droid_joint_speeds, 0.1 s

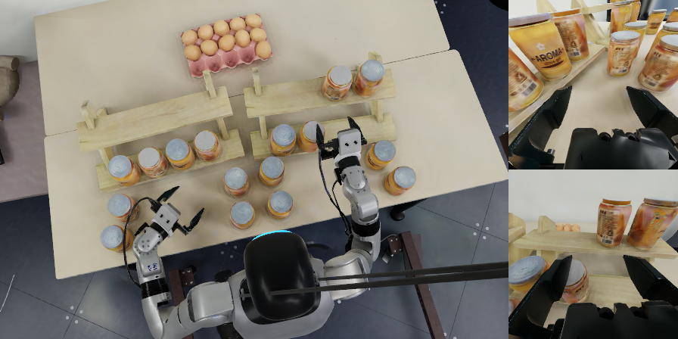R joints -27 -28 -23 -35 39 66 -8, 360 -211 165, 97 6 -22, 7 -100 2, 74. L joints 1 39 12 -8 -22 3 -53, 257 176 57, 63 -72 -29, -77 -63 -10, 82. Camera 12 48 1270, 24 -4 -97, -17 -99 0

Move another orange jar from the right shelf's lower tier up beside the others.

[0.57, -0.34, -0.13, 0.31, -0.02, -0.79, 1.13, 0.09, 0.00, 0.00, 0.00, 0.00, 0.00, 0.00, 0.00, 0.00]
